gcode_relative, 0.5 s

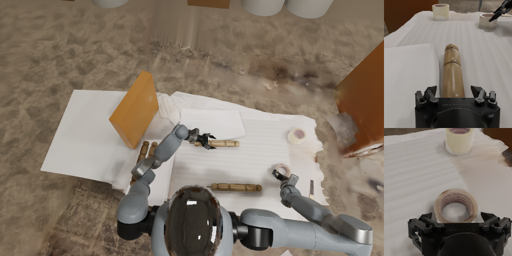R 361 -574 40, 62 -25 -74, -37 -93 0, 102. L 538 -128 33, 5 -82 -56, -100 -6 0, 73. Camera -16 3 1360, 45 3 -89, 7 -100 0

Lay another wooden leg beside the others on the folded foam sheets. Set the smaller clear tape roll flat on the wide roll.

T1 G91 G1 X9.8 Y-3.8 Z-12.3 A0.3 B0.1 C-0.1 S60.5
T2 G91 G1 X0.6 Y-1.3 Z-1.5 A0.2 B0.0 C0.0 S5.1
